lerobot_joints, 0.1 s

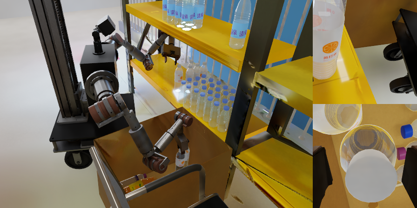R joints -70 71 69 -102 24 105 28, 420 -259 232, 13 2 -99, 17 -99 1, 49. L joints -126 -64 85 -104 -99 108 23, 445 299 602, -17 -87 -46, -96 4 28, 72. Camera 109 -1308 1332, 11 82 -56, 99 -14 0
{"right_j1.pos": -70.3, "right_j2.pos": 70.7, "right_j3.pos": 68.8, "right_j4.pos": -102.2, "right_j5.pos": 23.9, "right_j6.pos": 105.1, "right_j7.pos": 27.7, "right_grip.pos": 68, "left_j1.pos": -126.5, "left_j2.pos": -63.9, "left_j3.pos": 84.7, "left_j4.pos": -103.7, "left_j5.pos": -99.1, "left_j6.pos": 108.1, "left_j7.pos": 23.1, "left_grip.pos": 100}

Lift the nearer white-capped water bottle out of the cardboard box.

{"right_j1.pos": -70.1, "right_j2.pos": 70.9, "right_j3.pos": 68.7, "right_j4.pos": -101.6, "right_j5.pos": 23.9, "right_j6.pos": 105.0, "right_j7.pos": 27.4, "right_grip.pos": 67, "left_j1.pos": -126.6, "left_j2.pos": -64.1, "left_j3.pos": 84.6, "left_j4.pos": -103.8, "left_j5.pos": -99.3, "left_j6.pos": 108.1, "left_j7.pos": 23.5, "left_grip.pos": 100}
